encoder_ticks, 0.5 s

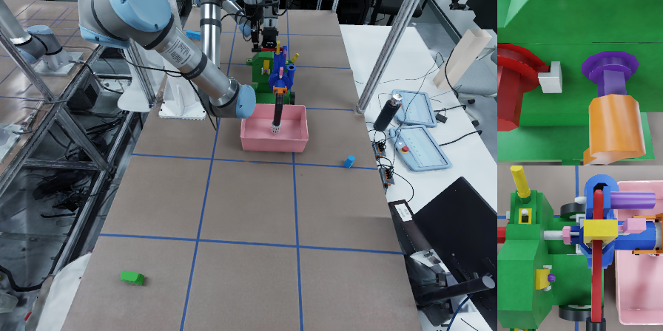R joints 36 -27 116 -138 109 65, 394 -41 395, 9 1 -100, -2 -100 -2, 45. L joints -44 -113 -97 -132 -132 14, 457 169 163, -1 -50 -87, -100 2 0, 18. Camera 420 -1132 1012, -3 57 -82, 100 5 0
2456,1742,3373,482,3290,2791,45,1550,764,942,551,545,2211,18

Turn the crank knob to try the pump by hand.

2456,1742,3373,482,3290,2791,45,1556,772,932,552,549,2208,0
